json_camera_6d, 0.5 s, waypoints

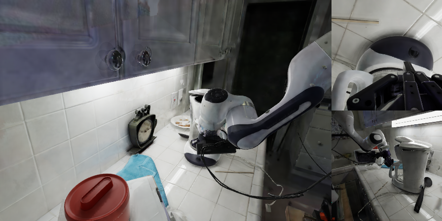R 175 184 802, 6 67 74, -100 7 2, 0. Camera 550, 4 -93 -36
{"arm": {"position": [0.175, 0.184, 0.802], "rotation": [0.039, 0.736, -0.675, -0.998, 0.068, 0.016], "gripper": 0.000}}

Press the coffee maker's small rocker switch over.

{"arm": {"position": [0.147, 0.194, 0.810], "rotation": [-0.052, 0.702, -0.710, -0.998, -0.005, 0.069], "gripper": 0.000}}
